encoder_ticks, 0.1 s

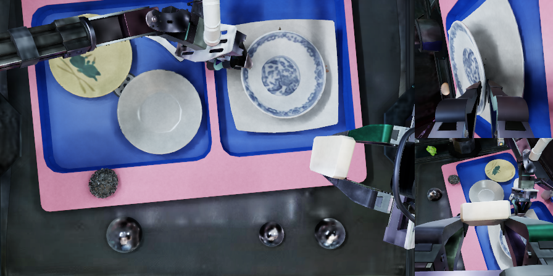R joints 24 -36 19 -32 66 41, -29 -156 361, 18 74 -64, 97 -24 0, 36. L joints 24 24 11 -71 29 1, 129 -78 87, -18 -76 -62, 10 62 -78, 4. Camera -2 0 859, -1 -1 -100, 0 -100 1
2326,1643,2269,1686,2795,2513,36,2326,2319,2177,1238,2376,2061,4

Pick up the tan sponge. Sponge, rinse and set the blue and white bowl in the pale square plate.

2326,1643,2269,1686,2795,2513,0,2317,2348,2148,1233,2362,2077,0
